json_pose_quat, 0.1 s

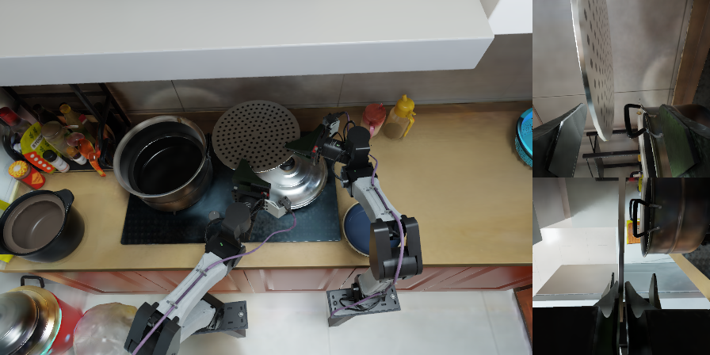R 395 -57 314, 51 86 -1, -2 0 -100, 4. L 343 73 292, 93 -35 -7, -6 5 -100, 75. Camera -127 23 1152, 46 0 -89, -11 -99 -5
{"right": {"position": [0.395, -0.057, 0.314], "rotation": [0.678, -0.685, 0.195, -0.183], "gripper": 0.004}, "left": {"position": [0.343, 0.073, 0.292], "rotation": [0.396, -0.409, 0.606, -0.556], "gripper": 0.075}}

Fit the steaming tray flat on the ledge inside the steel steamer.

{"right": {"gripper": 0.000}, "left": {"position": [0.347, 0.071, 0.312], "rotation": [0.399, -0.401, 0.592, -0.575], "gripper": 0.076}}
